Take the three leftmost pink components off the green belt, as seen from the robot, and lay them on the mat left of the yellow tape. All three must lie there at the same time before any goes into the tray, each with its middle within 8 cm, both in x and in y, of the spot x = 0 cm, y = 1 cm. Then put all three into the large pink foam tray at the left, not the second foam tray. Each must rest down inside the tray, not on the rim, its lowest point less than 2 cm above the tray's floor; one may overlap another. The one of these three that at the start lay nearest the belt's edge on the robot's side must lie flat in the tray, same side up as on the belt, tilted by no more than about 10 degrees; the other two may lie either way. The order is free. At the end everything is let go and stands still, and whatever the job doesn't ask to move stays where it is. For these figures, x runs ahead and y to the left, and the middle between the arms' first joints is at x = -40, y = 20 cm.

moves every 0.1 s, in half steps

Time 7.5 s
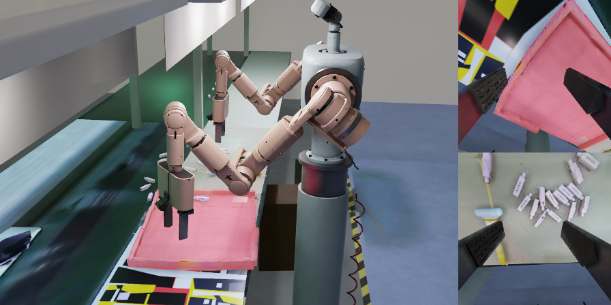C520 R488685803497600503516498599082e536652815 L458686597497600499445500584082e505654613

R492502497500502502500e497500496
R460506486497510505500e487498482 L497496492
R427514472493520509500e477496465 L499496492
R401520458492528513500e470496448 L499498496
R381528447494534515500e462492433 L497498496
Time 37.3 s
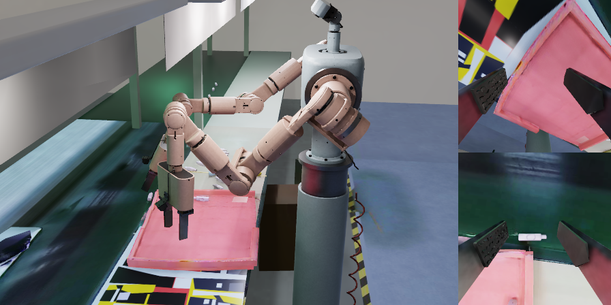C520 R419703718454589501501500600071e520632747 L458686596497600499445500584082e505654613

R502528498e495500519
R500526498e493498519
R500524502
R498520502
R500518500
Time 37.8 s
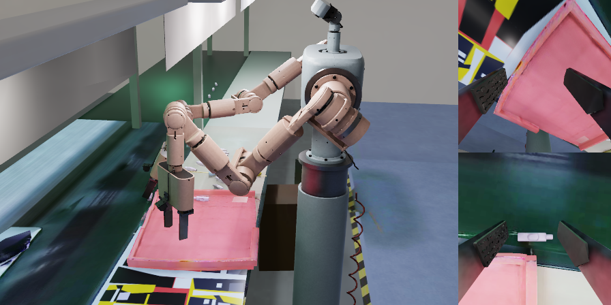C520 R420710716454589500501500600071e520631749 L458686596497600499445500584082e505654613

R500514500
R500510500e496498513
R500508500e496498513
R498502500500498502479
R498502502500500500479
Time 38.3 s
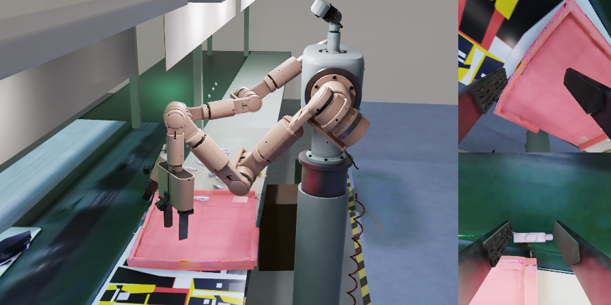C520 R419712716454589500501500600057e519630750 L458686596497600499445500584082e505654613

R498500502500500500491
R500500500500500500495e501504504
R502502500500500500495
R500500500500500500495
R502488500500500500505
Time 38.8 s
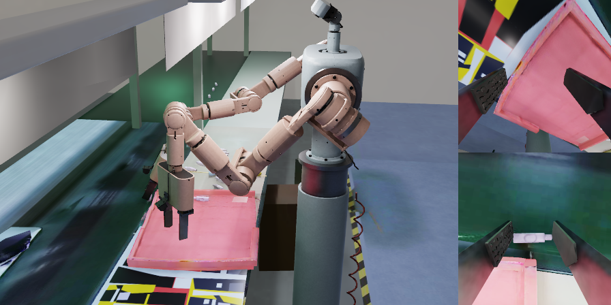C520 R419711716454589500500500600055e519630750 L458686596497600499445500584082e505654613

R500474500
R500472500
R500472500
R500482500e494494513
R498482500e492490515
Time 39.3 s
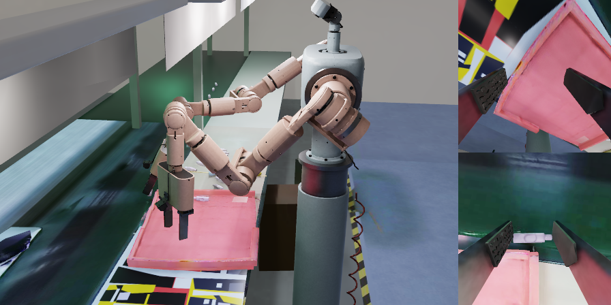C520 R420706716454589500500501600055e519631751 L458686596497600499445500584082e505654613

R499474504
R498470502
R498472500
R500480500
R500492500
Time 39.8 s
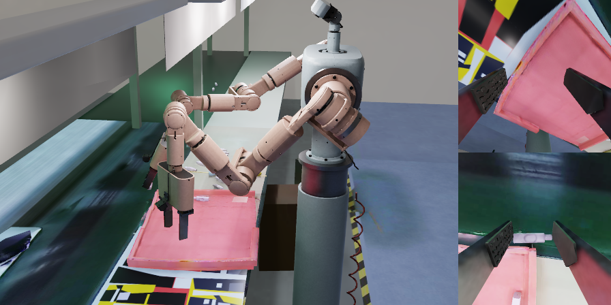C520 R420700716454589500500500600055e518629753 L458686596497600499445500584082e505654613

Re495494509
Re495494507
hold
hold
hold
